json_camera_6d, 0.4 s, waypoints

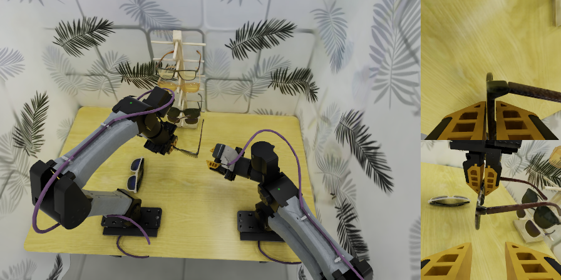R 4 52 759, -86 -25 45, 36 -91 19, 26. L -131 21 807, 24 39 89, 46 -85 25, 5. Camera 871, 0 -52 -86
{"right": {"position": [0.004, 0.052, 0.759], "rotation": [-0.366, -0.323, -0.873, 0.364, -0.913, 0.186], "gripper": 0.026}, "left": {"position": [-0.131, 0.021, 0.807], "rotation": [-0.854, -0.352, 0.382, 0.462, -0.852, 0.247], "gripper": 0.005}}

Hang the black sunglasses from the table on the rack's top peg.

{"right": {"position": [0.004, 0.052, 0.759], "rotation": [-0.366, -0.323, -0.873, 0.364, -0.913, 0.186], "gripper": 0.026}, "left": {"position": [-0.124, 0.004, 0.799], "rotation": [-0.848, -0.370, 0.380, 0.458, -0.872, 0.173], "gripper": 0.000}}
